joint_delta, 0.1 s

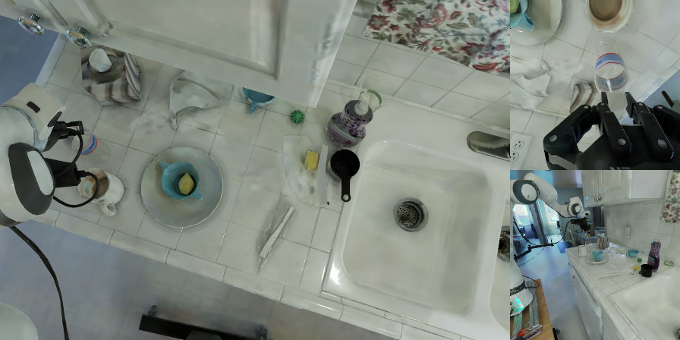R joints 3 17 23 -99 -12 137 14, 670 289 437, 35 13 -93, -30 95 2, 31. Camera 489 -162 1191, 22 4 -97, 19 -98 0

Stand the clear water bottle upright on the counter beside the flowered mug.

R534498500499467495555470
